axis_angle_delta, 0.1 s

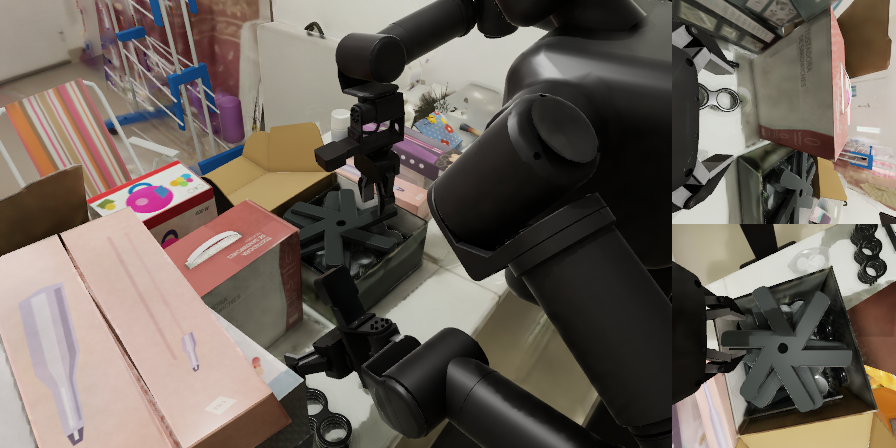R 356 -103 171, -4 -1 -100, 94 -33 -3, 50. L 250 224 131, 79 -13 -60, -17 -99 -1, 107. Camera -123 629 830, 48 -60 -64, -78 -62 0

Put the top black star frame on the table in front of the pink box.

right position: 0.6 -0.1 -1.4; rotation: -0.78 0.61 -0.13 0.5; gripper: 5.8
